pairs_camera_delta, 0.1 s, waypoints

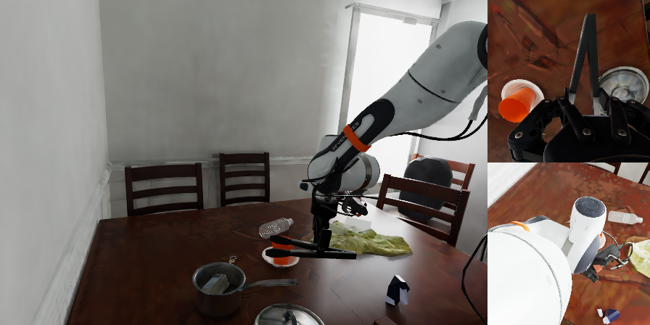R 227 262 853, -6 97 23, -8 22 -97, 53. Camera 602, 5 -97 -22

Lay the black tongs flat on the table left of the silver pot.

position x=-33 y=-3 z=-27 rotation rx=-0.4 ry=+1.0 rz=-1.0 grip=-39
